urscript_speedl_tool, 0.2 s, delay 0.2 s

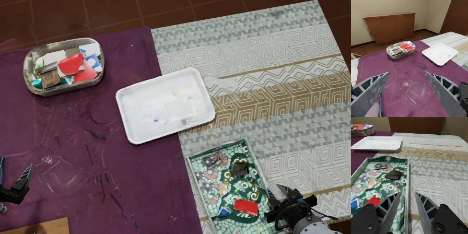R 275 941 139, -24 67 70, 95 0 32, 28. L -385 789 174, 19 55 81, 97 3 -25, 78. Camera 1005, 0 94 35, 100 0 0

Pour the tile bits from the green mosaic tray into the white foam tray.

speedl(in_tool([-0.055, -0.003, 0.049, 0.00, 0.00, 0.00]), a=5) # right
rq_move(167) # right
speedl(in_tool([0.000, 0.000, 0.000, 0.00, 0.00, 0.00]), a=5) # left
rq_move(0) # left
